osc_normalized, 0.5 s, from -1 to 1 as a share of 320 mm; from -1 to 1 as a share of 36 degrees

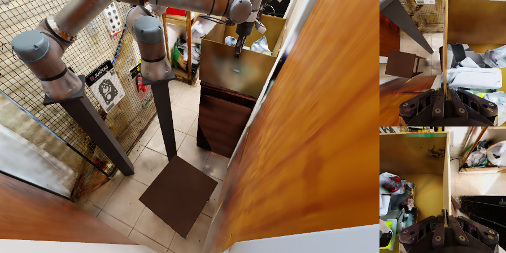R 296 -968 247, 7 8 -99, 73 -68 0, 7. L -45 -646 246, 0 0 -100, 73 -68 0, 7. Camera -752 -154 746, 55 -18 -81, -30 -95 0

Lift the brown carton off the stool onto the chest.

[-0.004, -0.001, 0.004, 0.000, 0.000, 0.000, 1.00, 0.004, -0.001, -0.003, 0.000, 0.000, 0.000, 1.00]
